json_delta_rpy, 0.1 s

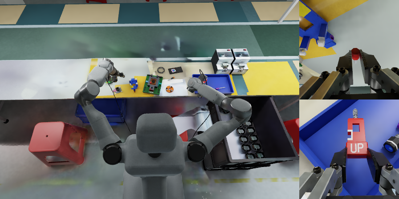R 620 -445 83, 47 -48 -74, -71 -70 0, 29. L 719 244 70, 37 -32 -87, 38 91 -17, 11. Camera -160 26 1257, 47 -1 -88, -2 -100 0

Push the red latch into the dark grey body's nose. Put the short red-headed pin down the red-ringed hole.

{"right": {"position": {"x": -1.2, "y": 7.5, "z": 0.9}, "rotation": {"roll": 0.1, "pitch": 0.1, "yaw": 0.9}, "grip": 0.16}, "left": {"position": {"x": -1.3, "y": -0.7, "z": 0.3}, "rotation": {"roll": 0.2, "pitch": 0.4, "yaw": 0.6}, "grip": 0.00}}
